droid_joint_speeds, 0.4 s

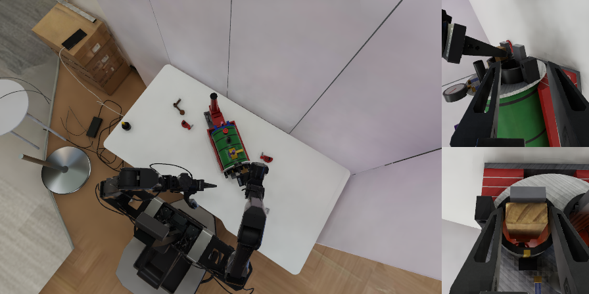R joints 19 126 -67 4 16 150, 402 -147 88, 33 39 -86, -79 61 -3, 38. L joints -55 125 -33 -64 -3 96, 259 -51 118, 48 -74 -47, -18 44 -88, 39. Camera 165 -159 1323, 22 14 -97, 53 -85 0

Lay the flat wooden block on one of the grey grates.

[-0.09, -0.19, 0.19, -0.03, 0.08, -0.13, 0.61, 0.00, 0.00, 0.00, 0.00, 0.00, 0.00, 0.59]
